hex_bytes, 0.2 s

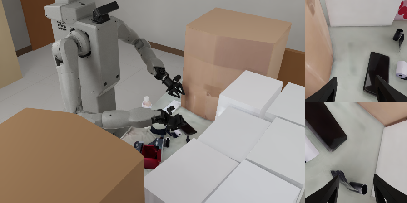R 183 1183 1473, 70 61 39, 70 -68 -21, 47. L 191 1132 1730, 68 46 -58, -65 0 -76, 51. Camera 1315, 0 56 83, 100 0 0

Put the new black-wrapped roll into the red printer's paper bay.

74C89C7F469D7E0AD066C8008008008008008006C7
